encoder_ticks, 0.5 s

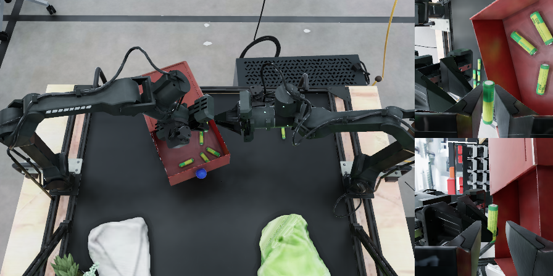R joints -21 84 44 31 -21 86, 107 -26 254, 1 99 -14, 1 -14 -99, 22. L joints 14 94 86 -39 8 100, 87 14 253, 2 -69 -73, -1 73 -69, 9. Camera -309 -5 1037, 42 1 -91, 1 -100 -1
1804,3001,2543,2400,1807,3023,22,2212,3118,3028,1601,2140,3181,9

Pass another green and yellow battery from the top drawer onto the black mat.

1808,3010,2541,2419,1811,3031,23,2217,3113,3023,1611,2153,3200,0
